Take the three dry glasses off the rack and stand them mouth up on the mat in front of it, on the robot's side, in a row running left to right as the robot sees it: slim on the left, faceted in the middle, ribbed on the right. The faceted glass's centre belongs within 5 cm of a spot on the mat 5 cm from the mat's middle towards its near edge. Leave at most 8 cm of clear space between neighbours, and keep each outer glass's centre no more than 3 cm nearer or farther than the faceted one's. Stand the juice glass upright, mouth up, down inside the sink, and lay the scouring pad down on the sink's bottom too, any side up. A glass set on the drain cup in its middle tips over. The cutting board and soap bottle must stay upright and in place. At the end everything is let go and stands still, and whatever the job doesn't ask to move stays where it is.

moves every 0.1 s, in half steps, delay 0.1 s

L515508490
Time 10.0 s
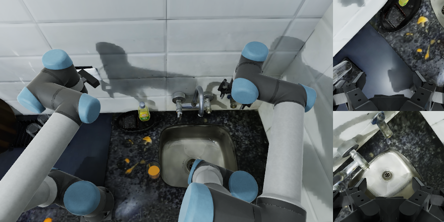C559 R570686369502600501579499438085 L416686359500600498578498437085

L527516481
L564538454496502502500
L590554437494504503500
L619570417492508505500
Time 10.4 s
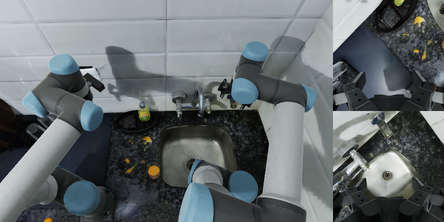C559 R570686369502600501579499438085 L425691352499600496577498436085

L626576412494510503500
L632580406495510504500
L632580406495510504500
L632580406498508503500
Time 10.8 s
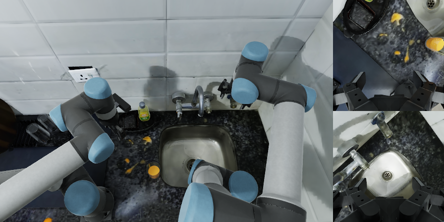C559 R570686369502600501579499438085 L449704336497600494573498432085

L630580405500508500500
L625578406504508498500
L621576409508508495500
L600568424509506496500
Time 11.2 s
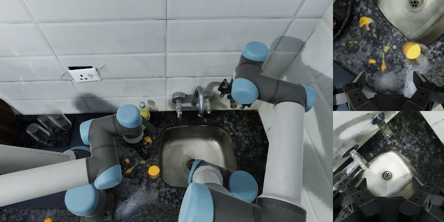C559 R570686369502600501579499438085 L472718320498600496570498428085

L580562438509502496500
L544550465
L520542482
L502526497
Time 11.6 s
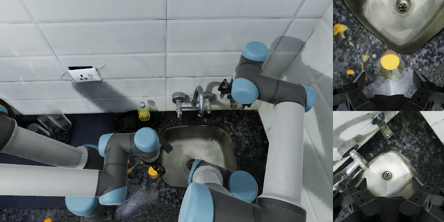C559 R570686369502600501579499438085 L483727312501600500569499428085

L497514498
L496506500
L496504500
L496504500
L496504500
hold
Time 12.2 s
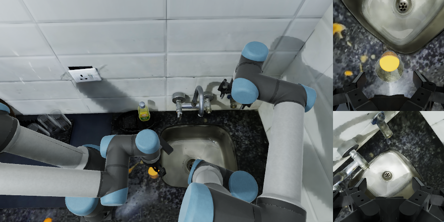C559 R570686369502600501579499438085 L483728312500600500569500428085

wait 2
L500510500
L499518497
L499536497
L499548497
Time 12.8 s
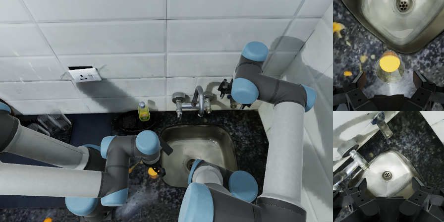C559 R570686369502600501579499438085 L483731311500600500569500428085

L500550500
L500540500
L500528500
L500522500
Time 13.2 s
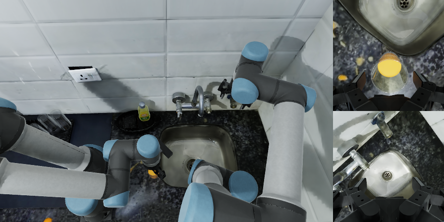C559 R570686369502600501579499438085 L483739311500600500569500428085

L500514500
L500510500
L500504500500500500461
L500500500500500500461
